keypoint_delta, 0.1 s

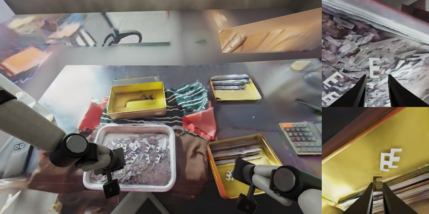R 282 547 84, 11 97 23, -90 0 43, 12. L -193 553 108, -1 100 -1, -95 -1 -32, 29. Base. Camera 590, -2 81 58, 100 3 0

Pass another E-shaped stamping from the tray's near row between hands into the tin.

R500500500491500503507500495 L501500500496500499504500502 B500500500
